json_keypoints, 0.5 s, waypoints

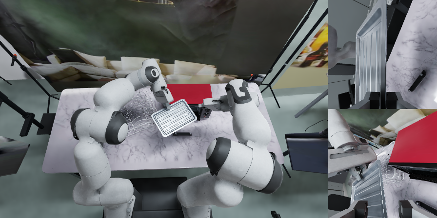R 428 -274 320, 18 86 -47, 27 -50 -82, 34. L 446 -79 295, -70 -35 -62, 54 31 -78, 7. Camera -113 -40 1241, 50 -2 -87, -4 -100 0
{"right": {"points": [406.7, -377.5, 376.5, 420.3, -260.2, 342.1, 435.2, -287.5, 297.6]}, "left": {"points": [529.7, -37.0, 369.8, 453.3, -75.1, 284.4, 438.6, -83.5, 305.7]}}

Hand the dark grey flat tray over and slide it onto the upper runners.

{"right": {"points": [403.7, -376.3, 376.6, 417.3, -258.9, 342.4, 432.2, -286.0, 298.0]}, "left": {"points": [533.2, -43.6, 359.5, 454.0, -87.1, 279.9, 443.6, -92.9, 295.9]}}
